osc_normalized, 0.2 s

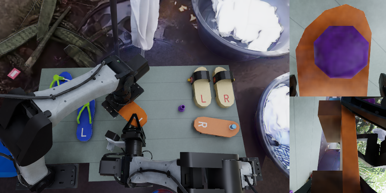R 188 18 208, 97 -7 -24, 25 21 95, 34. L 250 58 202, -9 0 -100, 68 -73 -6, 96. Camera 55 3 883, 31 -3 -95, -3 -100 2

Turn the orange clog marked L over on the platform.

[-0.001, 0.001, -0.002, 0.000, 0.000, 0.000, 1.00, -0.004, 0.000, -0.002, 0.000, 0.000, 0.000, -0.98]
